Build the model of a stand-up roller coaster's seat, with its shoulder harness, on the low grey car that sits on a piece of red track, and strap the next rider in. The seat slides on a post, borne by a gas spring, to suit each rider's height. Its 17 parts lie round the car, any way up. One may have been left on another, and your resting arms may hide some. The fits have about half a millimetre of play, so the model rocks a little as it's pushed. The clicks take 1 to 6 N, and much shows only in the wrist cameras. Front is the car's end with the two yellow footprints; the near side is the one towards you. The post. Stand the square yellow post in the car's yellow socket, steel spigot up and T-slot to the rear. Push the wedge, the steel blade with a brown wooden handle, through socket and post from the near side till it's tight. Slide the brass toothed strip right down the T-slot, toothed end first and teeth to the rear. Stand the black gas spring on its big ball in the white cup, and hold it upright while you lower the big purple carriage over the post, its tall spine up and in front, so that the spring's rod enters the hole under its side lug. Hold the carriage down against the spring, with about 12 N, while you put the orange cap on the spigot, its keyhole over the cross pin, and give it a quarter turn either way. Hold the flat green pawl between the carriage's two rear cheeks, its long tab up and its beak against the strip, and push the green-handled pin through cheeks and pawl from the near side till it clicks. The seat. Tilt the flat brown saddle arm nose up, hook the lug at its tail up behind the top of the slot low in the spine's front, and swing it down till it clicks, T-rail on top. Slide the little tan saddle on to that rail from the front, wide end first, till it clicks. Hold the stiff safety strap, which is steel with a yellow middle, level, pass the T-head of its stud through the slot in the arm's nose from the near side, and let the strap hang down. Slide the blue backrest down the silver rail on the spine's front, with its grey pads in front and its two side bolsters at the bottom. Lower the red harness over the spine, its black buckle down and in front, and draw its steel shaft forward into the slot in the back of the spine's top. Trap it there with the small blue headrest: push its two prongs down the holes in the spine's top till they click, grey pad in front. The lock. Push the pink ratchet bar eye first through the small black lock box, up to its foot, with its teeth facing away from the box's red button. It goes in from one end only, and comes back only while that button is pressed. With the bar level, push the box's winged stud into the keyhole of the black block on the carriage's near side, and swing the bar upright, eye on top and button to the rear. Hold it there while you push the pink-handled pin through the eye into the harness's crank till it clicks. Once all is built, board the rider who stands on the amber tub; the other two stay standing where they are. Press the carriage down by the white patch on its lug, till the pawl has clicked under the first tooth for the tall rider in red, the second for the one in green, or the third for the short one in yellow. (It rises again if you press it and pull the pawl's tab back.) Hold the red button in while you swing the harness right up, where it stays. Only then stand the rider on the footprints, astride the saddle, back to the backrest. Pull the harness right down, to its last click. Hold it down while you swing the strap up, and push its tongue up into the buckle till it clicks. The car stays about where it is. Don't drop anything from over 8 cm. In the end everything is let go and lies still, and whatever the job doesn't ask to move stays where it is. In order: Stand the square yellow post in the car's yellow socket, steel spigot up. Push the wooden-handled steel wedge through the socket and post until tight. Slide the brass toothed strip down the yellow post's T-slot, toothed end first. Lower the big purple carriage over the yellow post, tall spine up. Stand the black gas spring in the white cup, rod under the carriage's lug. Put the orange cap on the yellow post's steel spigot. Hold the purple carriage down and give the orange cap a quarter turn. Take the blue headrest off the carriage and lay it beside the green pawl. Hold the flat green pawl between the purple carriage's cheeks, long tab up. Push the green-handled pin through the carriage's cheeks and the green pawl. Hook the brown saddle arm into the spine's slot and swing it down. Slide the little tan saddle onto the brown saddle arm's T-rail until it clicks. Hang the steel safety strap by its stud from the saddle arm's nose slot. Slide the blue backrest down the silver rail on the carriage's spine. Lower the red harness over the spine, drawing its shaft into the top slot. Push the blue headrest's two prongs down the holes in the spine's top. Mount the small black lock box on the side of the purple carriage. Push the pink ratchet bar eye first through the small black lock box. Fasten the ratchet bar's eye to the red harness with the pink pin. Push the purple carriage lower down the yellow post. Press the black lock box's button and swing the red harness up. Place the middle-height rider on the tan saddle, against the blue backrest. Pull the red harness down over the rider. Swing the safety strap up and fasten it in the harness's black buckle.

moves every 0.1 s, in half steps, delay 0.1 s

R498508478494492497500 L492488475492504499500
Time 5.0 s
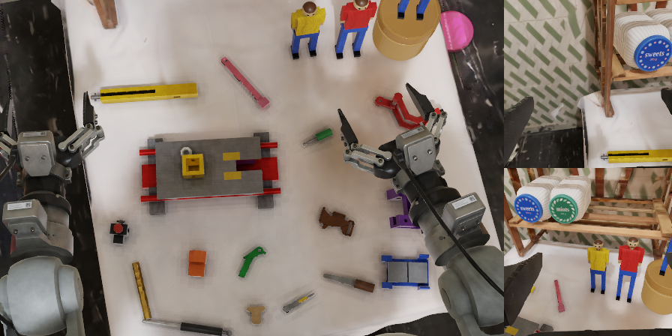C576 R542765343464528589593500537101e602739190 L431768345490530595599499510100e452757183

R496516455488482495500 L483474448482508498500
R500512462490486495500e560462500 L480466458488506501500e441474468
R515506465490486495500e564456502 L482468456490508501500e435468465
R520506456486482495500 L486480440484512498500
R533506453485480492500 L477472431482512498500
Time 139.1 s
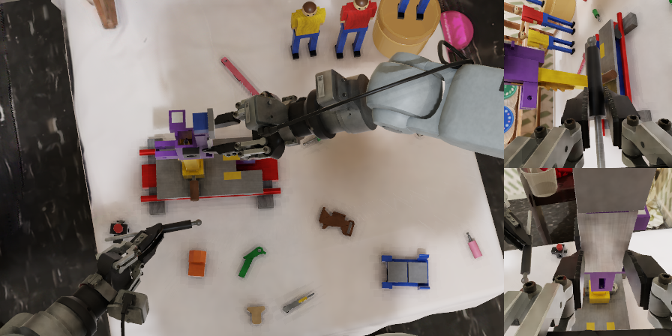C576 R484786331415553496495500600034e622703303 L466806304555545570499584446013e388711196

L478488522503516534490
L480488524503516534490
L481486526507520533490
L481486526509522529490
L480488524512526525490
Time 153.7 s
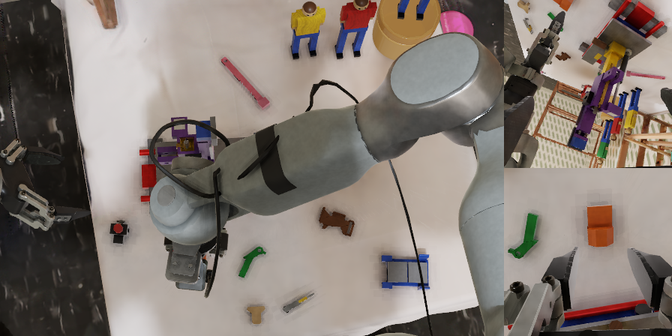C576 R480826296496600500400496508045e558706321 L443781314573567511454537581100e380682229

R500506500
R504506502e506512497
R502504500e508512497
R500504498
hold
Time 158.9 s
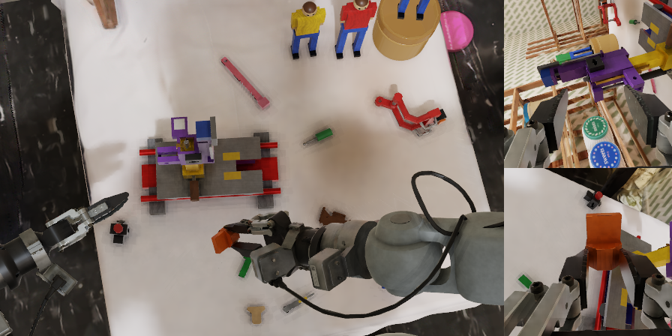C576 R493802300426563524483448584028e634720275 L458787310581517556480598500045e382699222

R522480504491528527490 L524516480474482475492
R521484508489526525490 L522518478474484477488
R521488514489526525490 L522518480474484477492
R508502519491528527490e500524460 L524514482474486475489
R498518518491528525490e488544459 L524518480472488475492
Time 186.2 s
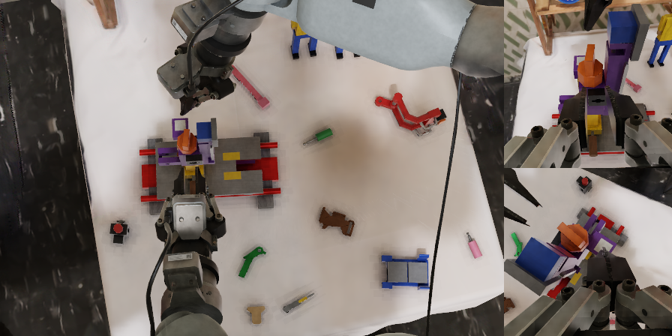C576 R479777340468591473438501578000e583694324 L481781320498556582600497505026e408742207

R525416529 L532412505502508500518
R513450515 L528444505506502501511
R503480508 L517472512508496503500
Re502476502 L507494511508494505500
Re502472502 L509498513508494505500
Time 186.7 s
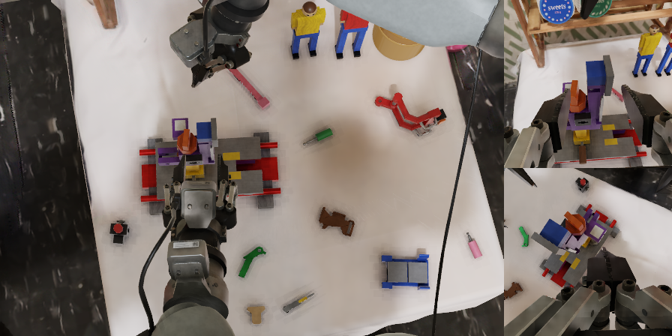C576 R482766344467590473438501579000e587688324 L485769322497552585600499504044e410743211

R504502504 L503500510506494505500
L506502505
hold
hold
hold
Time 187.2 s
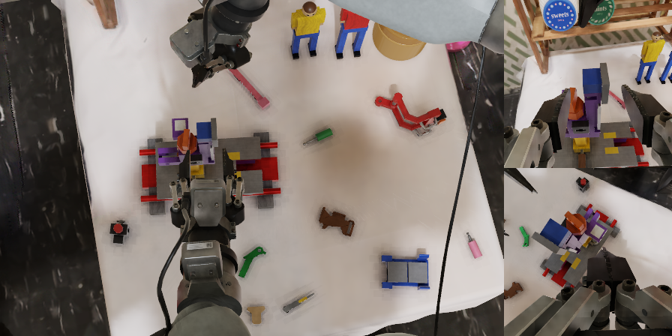C576 R482766344467591474438501579000e587685324 L486769323494550586600500507044e413745212

hold
hold
hold
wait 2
L499508514502500502500
L500514524
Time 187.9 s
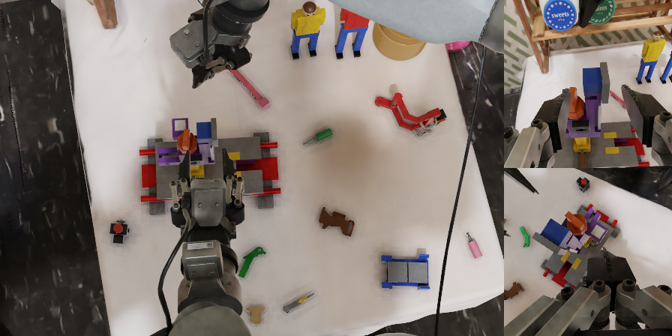C576 R482766344467591474438500579000e587685324 L486769324494550586600501507044e413746213

L499518526502500502500
L500510518
L499508514
L501506514e509506495
L498508516e509506495
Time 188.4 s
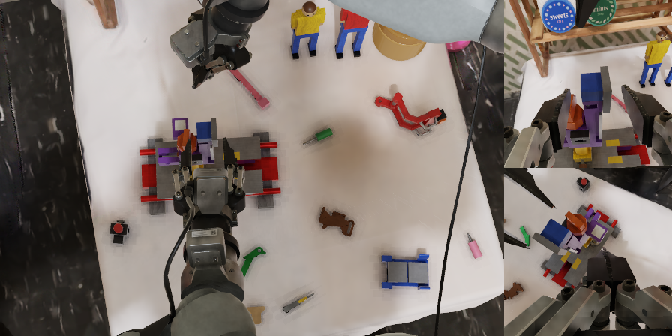C576 R482766344467591474438500579000e587685324 L486772329493549587600502507044e414747215

L497510512
L497510510
L499508512
L499506510
L500502504502500500460
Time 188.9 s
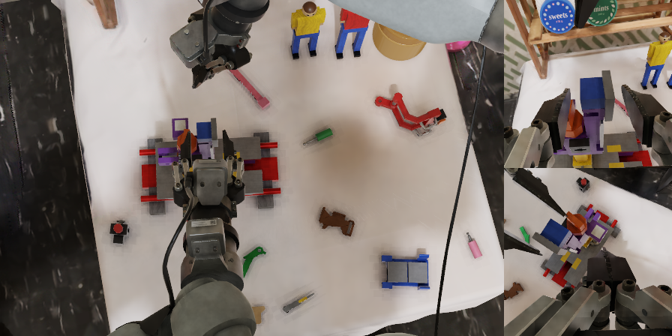C576 R482766344467591474438500579000e587685324 L486774332493549587600502507044e416747215

L500500500502500500460
L500502500500500500467
L500502500498500500474
L500502498498500500474
L500502498500500500474
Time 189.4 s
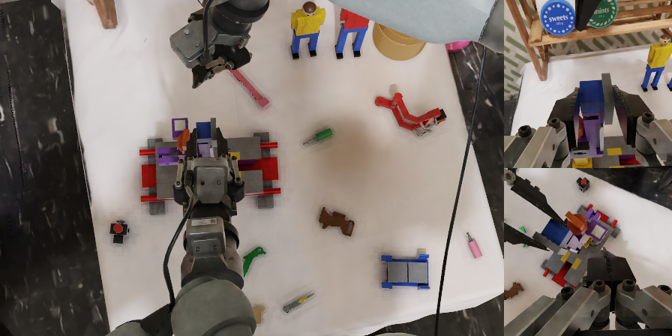C576 R482766344467591474438500579000e587685324 L486773332493548587600502507027e416748215

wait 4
L500498500
L500496502
L500492502
L500490502
L500488504
L500484504502500498490
L500486504
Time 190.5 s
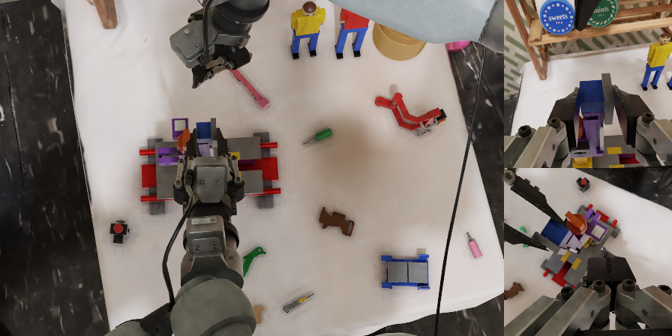C576 R482766344467591474438500579000e587685324 L486773332493549587600502507027e416747215

L500486504
L500488504
L500490504
L500490504
L500490504
L500492502
L500494502
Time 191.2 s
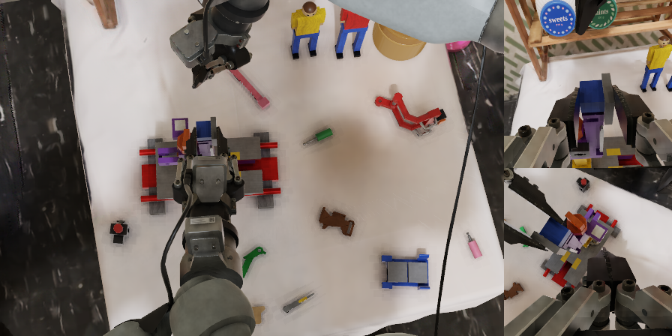C576 R482766344467591474438500579000e587685324 L486772332494548587600501507027e415747216

L500496502
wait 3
L500486500
L500472500
L502464500
L502462498
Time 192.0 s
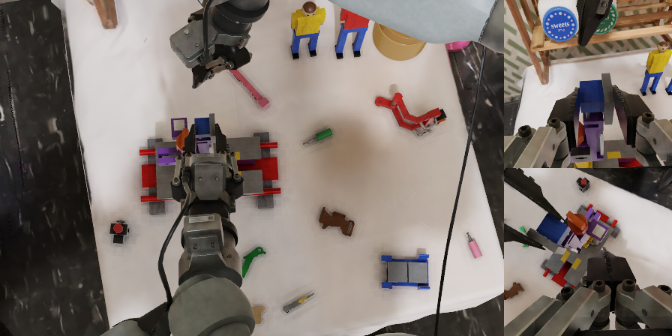C576 R482766344467591474438500579000e587685324 L485767332493548588600501507027e416748216

L501458492493496493490
L501456486487492485490
L499472472484486478490
L493500453478482474490
L493530445477482472490
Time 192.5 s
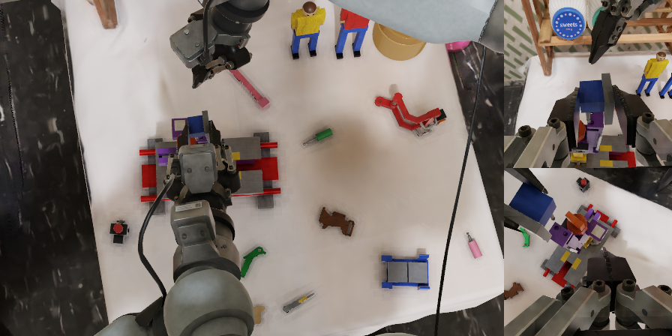C576 R482766344467591474438500579000e587685324 L484760329492557582598492516027e421751217

L491542449478482474490
L491554451476482474490
L494554455476482474490
L492556459476480474490
L494558459476480474490
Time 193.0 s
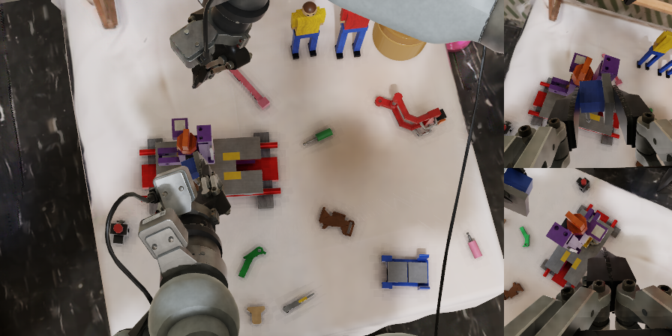C576 R482766344467591474438500579000e587685324 L481771316496574567589472537027e427754206

L492562461474482473490
L492564461474482473490
L487564465476480476490e522504462
L491566465476480476490e520502464
L493568465474480473490
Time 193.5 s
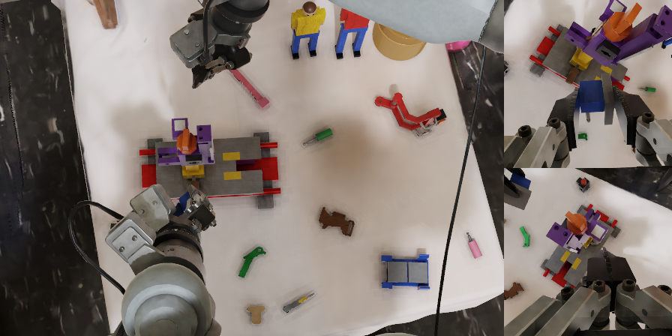C576 R482766344467591474438500579000e587685324 L480786307505586550573462557027e430754198

L493566467474480473490
L491566469476480476490
L493568471476480476490e485490484
L493570471474480473490e475488491
L489570473474482475490
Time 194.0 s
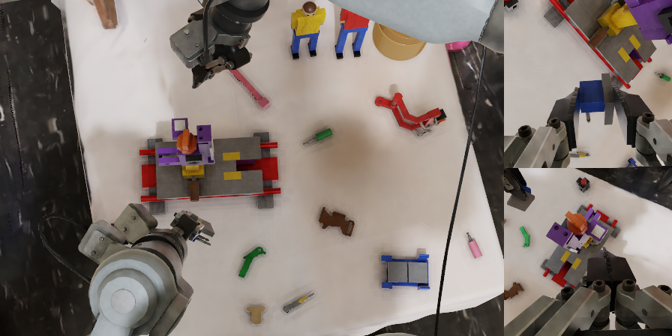C576 R482766344467591474438500579000e587685324 L479801300519592534552461576027e431754194

L488570477476482476490
L492572475474480475490e480490496
L494574477474480475490e474488503
L490572481476482476490
L494572483476480476490
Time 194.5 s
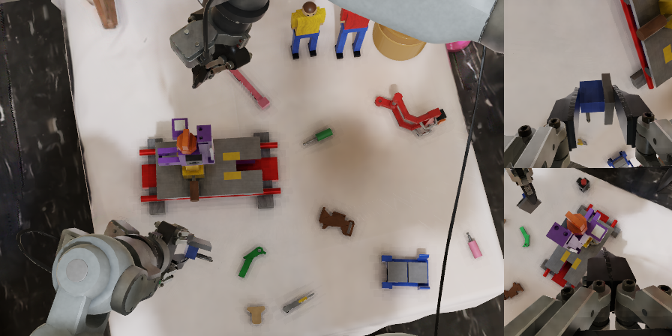C576 R482766344467591474438500579000e587685324 L478815296535591521532468589027e427752193

L493570485476480476490e489498513
L499548488483488484490e477492514
L491544491485492488490
L505540494487492485490
L501542492487490487490
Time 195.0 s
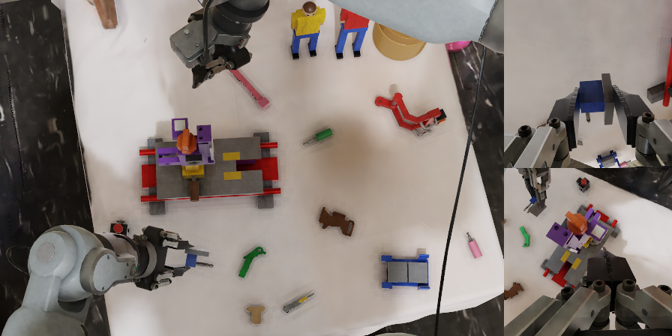C576 R482766344467591474438500579000e587685324 L477828294549587512515478597027e425751196

L501532494493494493490e485494511
L502526498e477490510
L501524494
L503522492
L503520492
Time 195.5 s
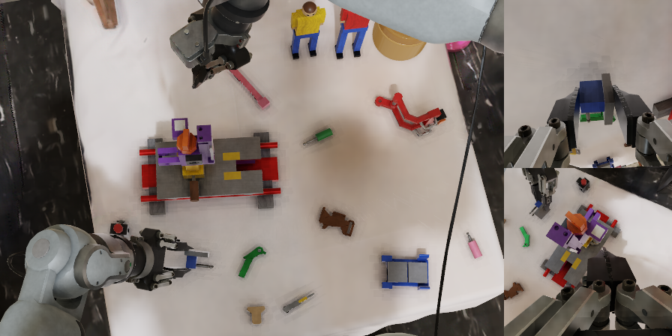C576 R482766344467591474438500579000e587685324 L477834294550586511511481597027e424751198

L505518494
L505518494
L505514494e491496505
L505510494e489496505
L503506494
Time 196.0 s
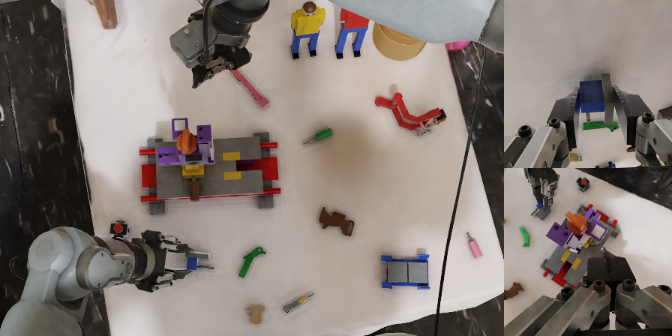C576 R482766344467591474438500579000e587685324 L477837294550586511512480597027e424751198

L503504494
L503504494
L503504494
L502504496
L502502496
hold
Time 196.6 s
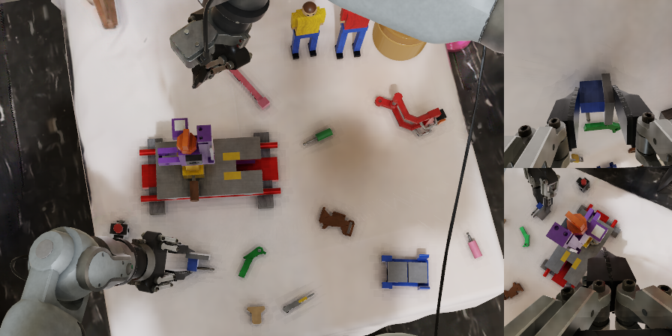C576 R482766344467591474438500579000e587685324 L477837294551585511512481597027e423751199

hold
L500500500500500500514
L500500500500500500512
L500500500500500500510
hold
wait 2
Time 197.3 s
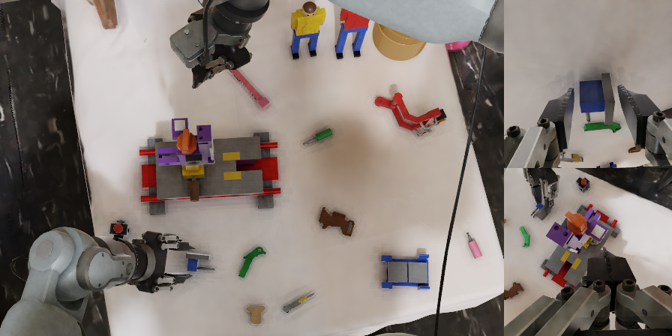C576 R482766344467591474438500579000e587685324 L477837294551585511512481597038e423751199

hold
L484498500
L472498503
L465500505
L478500504
L481498504
L481498504
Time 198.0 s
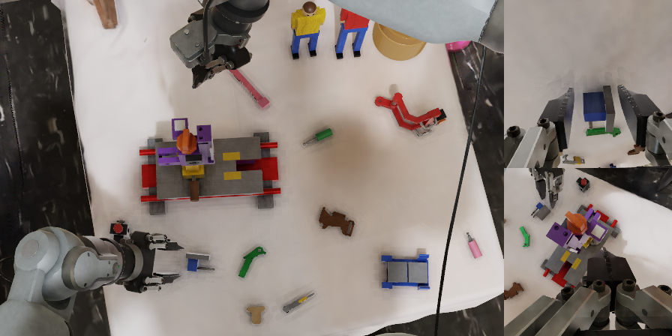C576 R482766344467591474438500579000e587685324 L472837294551585511511481598038e421749199

L480498504
L481498504
L484498502
L481498504
L488498503
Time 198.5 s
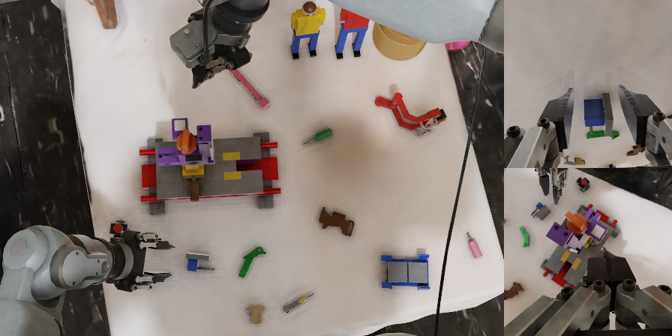C576 R482766344467591474438500579000e588685324 L469837294551585511511481598038e420749199

L494498503
hold
hold
R518498478508504505514 L494490501508506503508
R537496455517508510508 L490482499518512506508
R537496453514504505507 L492484497516510506506
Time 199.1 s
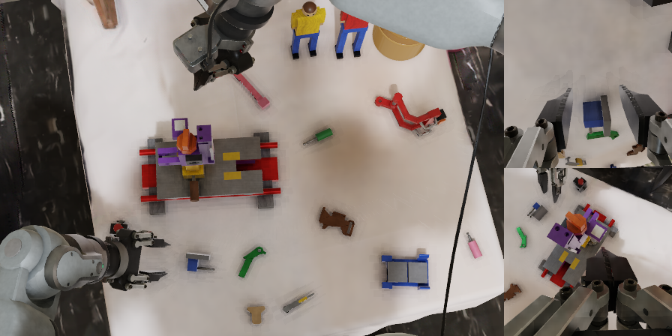C576 R486765342463591482442493581009e594685322 L466835295550586514516476596044e418747197

R527516446512502505505 L499484494514510505510
R527534450515506508506 L496480498518512506509
R542548442515508508500 L492478495520514506506
R525530454510504505500 L497486494512510505500
R518538458510504505507 L497486494512510505509
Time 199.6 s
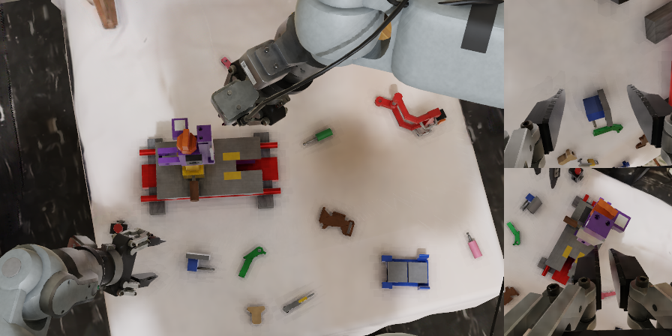C576 R493772331458590494447481582013e612689313 L465831294547586520526465590053e414743191

R517550468515508508507 L496480498518512506509
R529566451514508505505 L493478493519514508507
R520544462508504503500 L499484494514510505500
R515544465508504503507 L498484496514510503509
R515554473516508504507 L496482498518512506508
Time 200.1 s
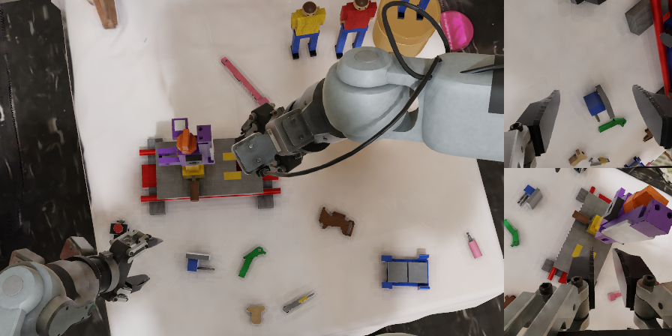C576 R496782327452587510454466582021e620695307 L463827294545585528536454581064e410738186

R523574454514510503505 L492480495519514508506
R514550461506506503500 L499484494512510503500e475472489
R515550465495502493500e494510501 L497484494512508503510e473468493
R513554475493500489500e479510514 L494482497516512506509
R515568469491498487500 L497480494519514508507
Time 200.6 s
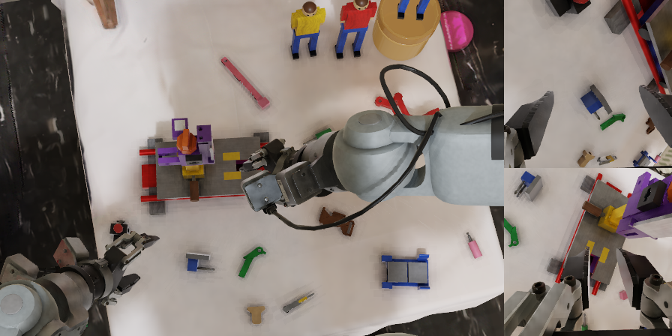C576 R500796318454588514456464582026e621700304 L461822294544582536546445570076e406731183

R512546481493498491500 L501488492512510505500
R514550477491498489500 L501486492512510503509
R513560473487496487500 L496478498518512506509e473462493
R514572463483496484500 L493478493519514508507e468454495
R512548479489498489500 L499488494512510505500
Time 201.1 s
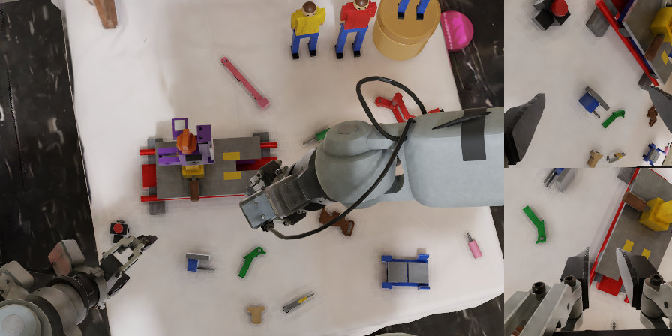C576 R502810311463593505451476584026e614704308 L459817294543579544556438555086e401724180

R510546477489496489500 L501488492510508503509
R509556469485496486500 L498482496516512506508
R510568461483496484500 L494478495519514508506
R511546475489498489500 L498486498514508505500
R511544473489496489500e464508515 L496482496516512506506
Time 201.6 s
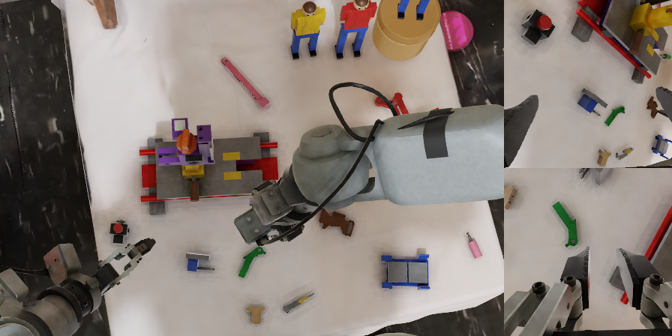C576 R504822304473596493446491584026e606709311 L458814293544575549563435543094e397716178

R508554463485496486500e454514518 L494470499525518509506e476454500
R507540475491496489500 L492480497517512508505e480464502
R506516497 L499482494518514506500
R506504501 L500470498525518509500
L496470502529520511500
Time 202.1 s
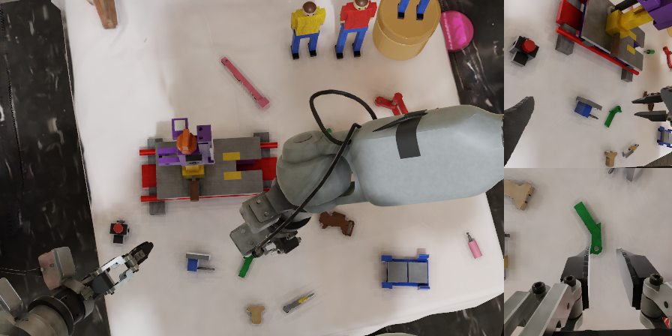C576 R504829300479597487444499583026e600710313 L456807294546567558572434519100e394710178

L501470506529522511500
Re493488507 L509486515529520511500
Re493484511 L514502521529520511500
L514498519529520509500
L502486518529520511500
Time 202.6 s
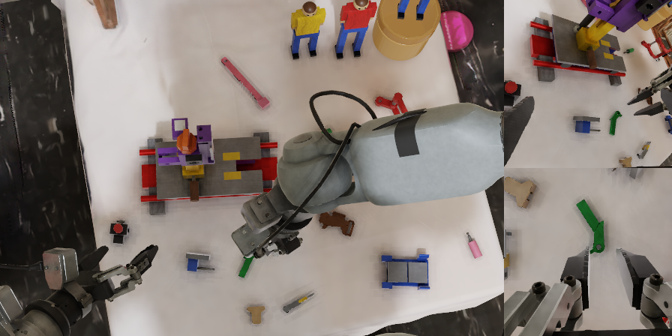C576 R505829299479597487444499583026e599709314 L460802298553555565579440486100e393709178

L493482509525516511500
L490482501521512508500
Re491484511 L490486495516510506500
Re489482511 L492492495512510505500
L492490497512508505500
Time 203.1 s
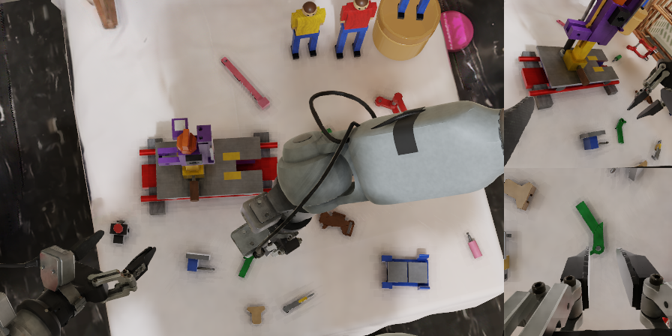C576 R505829299479597487444499583026e598708315 L458798299557546567580449467100e392708179

L490488497512508505500
L492488497514510505500
L494494497508506503500
Re491484509 L496500498
Re491486509
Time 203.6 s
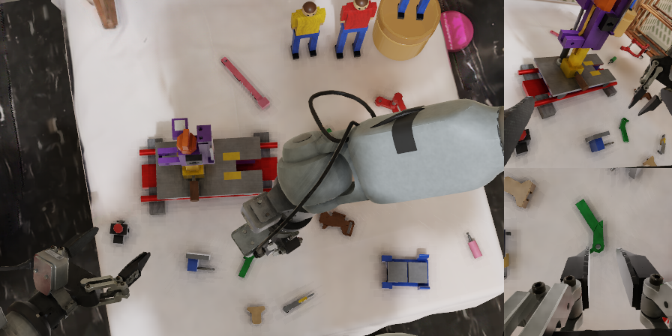C576 R505829299479597486445500583026e598707316 L457796298560543568579455459100e392707179

hold
hold
hold
hold
hold
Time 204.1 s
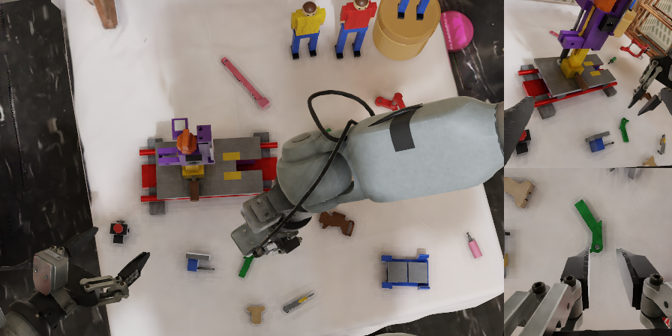C576 R505829299479597487444500583026e597706316 L457795298560543568579455459100e392707179

hold
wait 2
R495520493
R493540489502502502500
R495546485
R499540488
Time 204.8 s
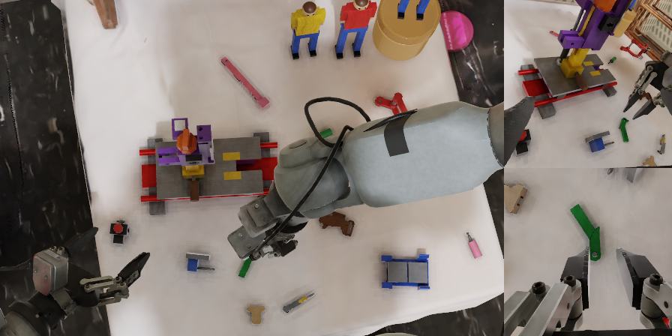C576 R504835298478597488445498584026e595708316 L457795298560543568579455459100e392707179

R496528496
R498522498e479502506
R500512498500500498474e485496507
R502504500502498498474
R502500504502500500484
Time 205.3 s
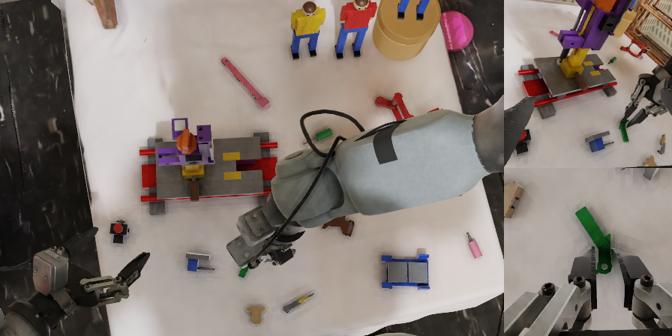C576 R503839297478597488445498583010e592710316 L457795298560543568579455459100e392707179

R502500502500500500492
R502500502500500500492
R502500500500500500492
R502478502
R500458502
R496448502
R496448500
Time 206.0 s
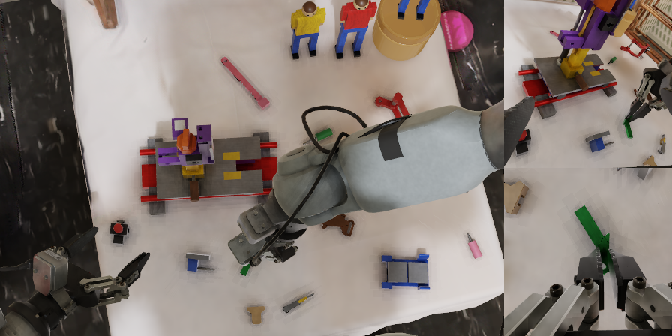C576 R503833298478597488445498583010e593708317 L457795298560543568579455459100e392707179

R500468498e501474510
R498488500e495484508
hold
hold
hold
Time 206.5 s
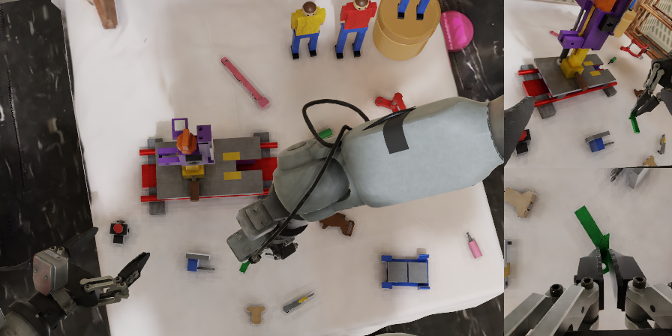C576 R503829297478597488445498583010e595704317 L457795298560543568579455459100e392708179

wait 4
R489494493497508506492 L518500498501494492477
R475488485497516514492 L537500494500486482477
R475472489494522520492 L556502483497482474460
R476458498490524521492e550496481 L567500476495480469465
R480450516492526523492e554486479 L569498475495478469460
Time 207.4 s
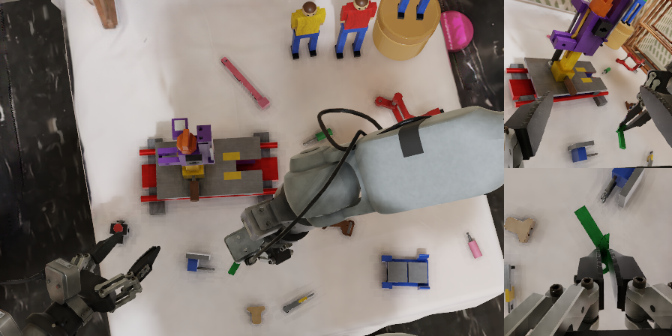C576 R498824296465593488458496591010e602705314 L465795297557534575575442469058e397713175

R485450525494524523492 L569500473493478469463
R493450527494526521492 L571500477491480469473
R493452525492526521492 L570498481491478469486
R496452522492524523492 L567500497491478471500
R500458522494522520492 L560502504488482475500
